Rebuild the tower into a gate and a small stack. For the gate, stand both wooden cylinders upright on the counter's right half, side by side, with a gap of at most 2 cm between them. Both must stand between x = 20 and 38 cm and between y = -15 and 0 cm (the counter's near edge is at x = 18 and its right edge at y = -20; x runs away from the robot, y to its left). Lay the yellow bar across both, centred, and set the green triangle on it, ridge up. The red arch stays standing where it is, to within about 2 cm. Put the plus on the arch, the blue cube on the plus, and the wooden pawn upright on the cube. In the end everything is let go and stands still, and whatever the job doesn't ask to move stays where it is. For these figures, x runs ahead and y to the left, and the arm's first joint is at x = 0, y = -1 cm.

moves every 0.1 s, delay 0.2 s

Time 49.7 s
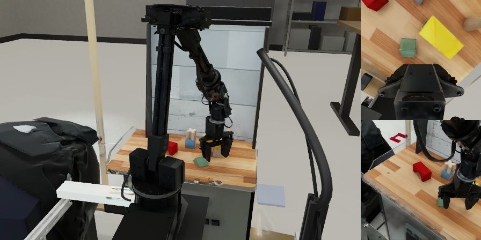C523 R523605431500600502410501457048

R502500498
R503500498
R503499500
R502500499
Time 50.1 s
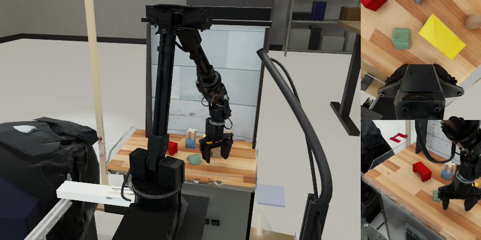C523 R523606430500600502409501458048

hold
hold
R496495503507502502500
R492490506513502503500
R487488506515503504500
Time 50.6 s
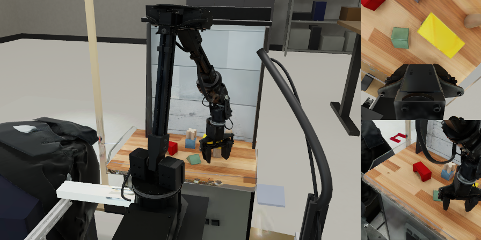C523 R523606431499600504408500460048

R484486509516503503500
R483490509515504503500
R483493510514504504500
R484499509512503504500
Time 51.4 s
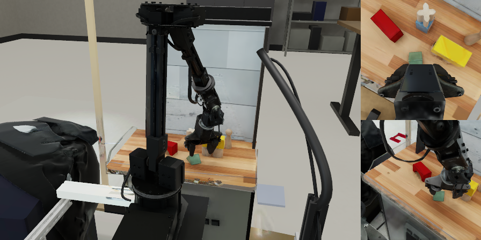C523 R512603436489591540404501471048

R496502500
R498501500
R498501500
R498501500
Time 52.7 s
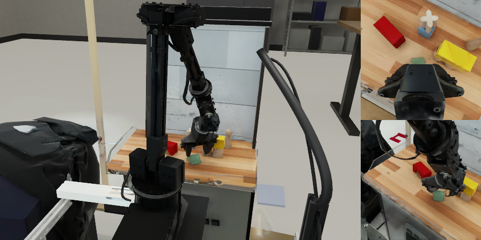C523 R510606438489589545404502472042

R500506505501499500460
R500502503500500500460
R501500502500500500470
R501500502500500500471
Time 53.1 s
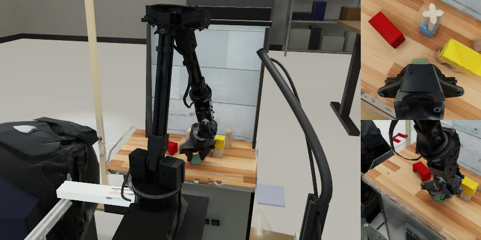C523 R510610439488589544404502471030

R501500501500500500471
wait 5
R499494496
R499487493499501502490
R502477496501500501490
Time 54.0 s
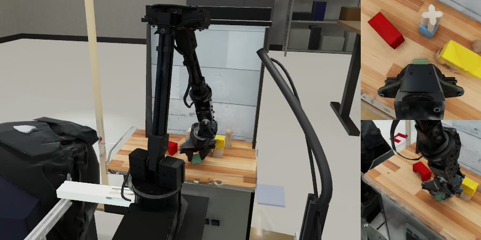C523 R510609439488590542404501471030

R505469499
R509464502503489498490
R510463503504478497490
R514468506503475498490
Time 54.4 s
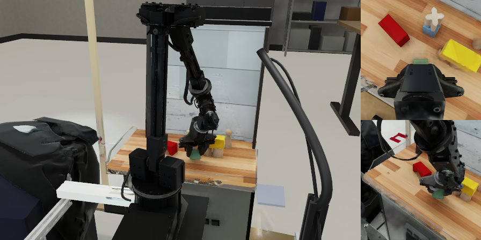C523 R510600437481590539409498459030

R517474508501475500490
R520481512501474500490
R521487514501474499490
R520498513500474500490
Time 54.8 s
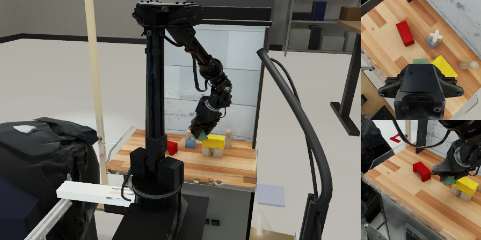C523 R515588441470590532431502428030

R518505512499473501490
R514511510499473501490
R509514509499473501490
R504514504499480501490
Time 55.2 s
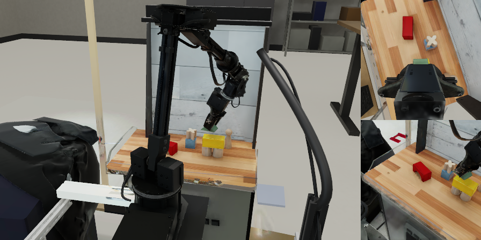C523 R521589446462590519460503408030

R502512502499487501490
R500507500499494501490
R500503500
hold
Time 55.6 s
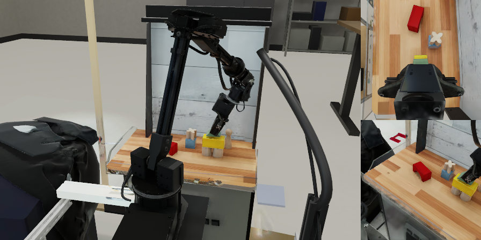C523 R523594447458590510478501402030

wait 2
R502500500
R504503501501500499490
R505503501
R503502500501501500521
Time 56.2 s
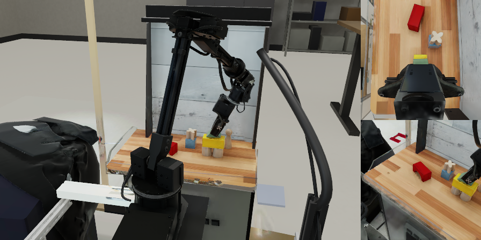C523 R523594447458590510479501402030

R502501500501501499521
R501500500501501499518
hold
hold
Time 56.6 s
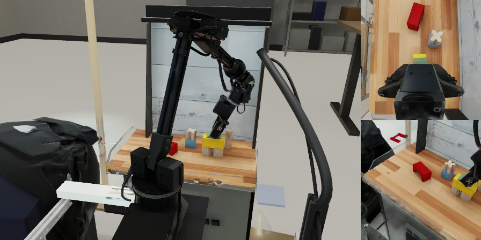C523 R524595448459590510479502402049

hold
R499492499499501495500
R496484499497502490500
R492482502496503488500
R490478507498503487500
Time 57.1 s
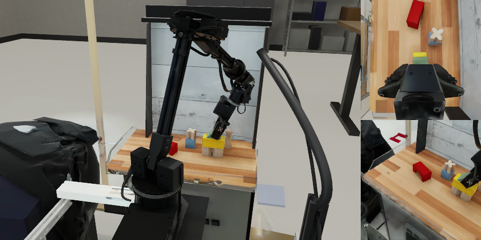C523 R524593446466594508475499403049

R483482515499503486500
R478485522500505486500
R468500528498506487495
R462516530496508488495
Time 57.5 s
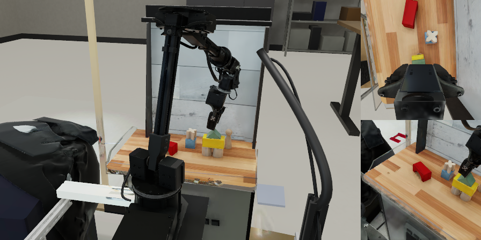C523 R520588451481598506467500405049

R468521522495505489500
R478522513494502489500
R489518503495502494500
R494515499497501499500
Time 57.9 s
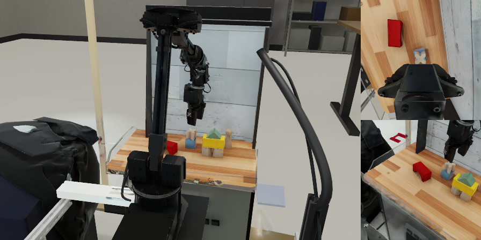C523 R509593460500600503457502410045

R497510497
R498505498
R498502499
R498502499
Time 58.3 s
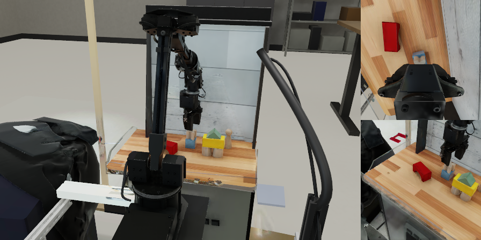C523 R509596460500600502457502410045

R498502499
R498502499
R498501500
R499502500
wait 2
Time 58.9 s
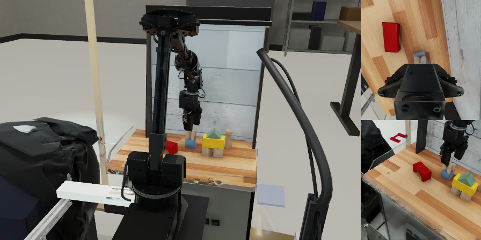C523 R508596460500600501456501410045

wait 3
R499508499
R498516500500499501500
R498518499
R499516498
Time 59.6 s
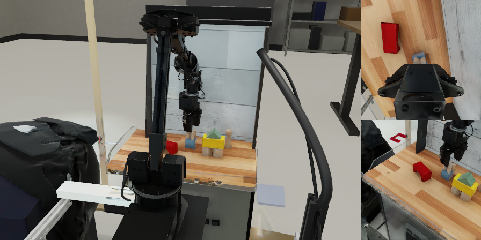C523 R508599460501600502456502410045

R499508499500500501460
R500503499500500501460
R499500500500500500469
R499499501500500500476
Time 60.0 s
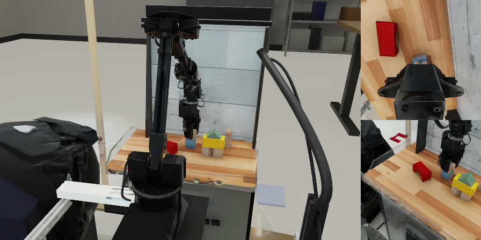C523 R508603460500600501456501410024

R500500500500499501476
R500500500500499501476
hold
hold
hold
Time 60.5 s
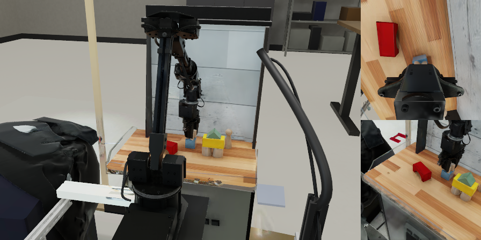C523 R508603460500600501457501410024

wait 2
R500494500
R499488499
R494487497500497500490
R490489495500496499490
R473489491502490499490
R458489485503485499490
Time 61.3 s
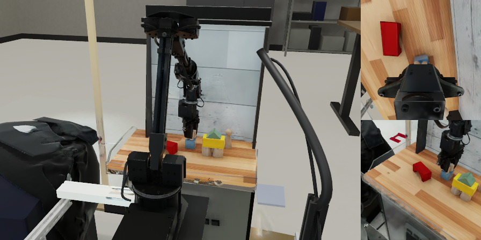C523 R505601457499600499459499409024

R457494486503486499490
R464498489502489500490
R480503493501493500490
R491505496500496500490
